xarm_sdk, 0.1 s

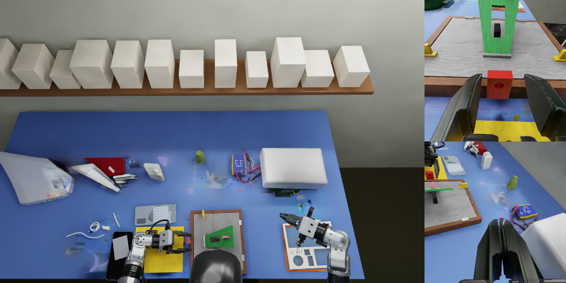R 256 -202 195, 45 83 -33, 89 -37 28, 0. L 182 113 40, 3 -96 -27, -100 -4 4, 43. Camera 49 15 1095, 46 2 -89, 4 -100 -1
right.set_servo_cartesian([255.5, -201.6, 194.9, 139.9, -64.6, 104.5])
right.set_gripper_position(0)
left.set_servo_cartesian([182.2, 113.1, 40.1, 171.1, -74.0, -79.0])
left.set_gripper_position(447)

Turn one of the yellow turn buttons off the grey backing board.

right.set_servo_cartesian([257.9, -142.1, 174.6, 124.8, -48.7, 128.1])
left.set_servo_cartesian([188.4, 134.0, 54.7, 176.8, -73.5, -83.4])
left.set_gripper_position(456)
